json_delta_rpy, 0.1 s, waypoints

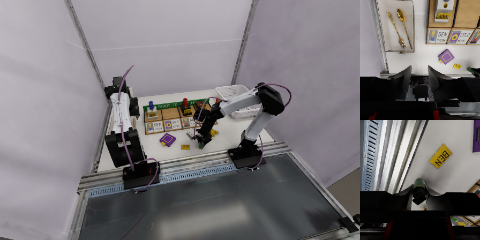R 97 -57 40, -20 42 -88, 90 44 0, 32. L 209 318 225, 55 -1 -83, 3 -100 3, 49. Camera -432 176 756, 72 -14 -68, -19 -98 0

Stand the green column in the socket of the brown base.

{"right": {"position": {"x": 25.9, "y": 10.4, "z": 47.5}, "rotation": {"roll": 3.5, "pitch": -14.0, "yaw": 3.9}, "grip": 0.00}, "left": {"position": {"x": 3.8, "y": -95.4, "z": -14.8}, "rotation": {"roll": -14.6, "pitch": 19.4, "yaw": 4.1}, "grip": 0.56}}
